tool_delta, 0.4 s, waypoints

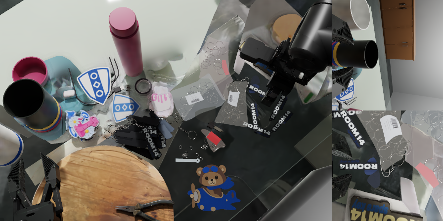R 296 962 332, 0 100 0, 48 0 88, 31. L -298 784 119, -29 24 93, 95 -1 30, 42. Camera 976, 0 96 28, 100 0 0

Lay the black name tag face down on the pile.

R501499501500500500501 L500500500500500500499
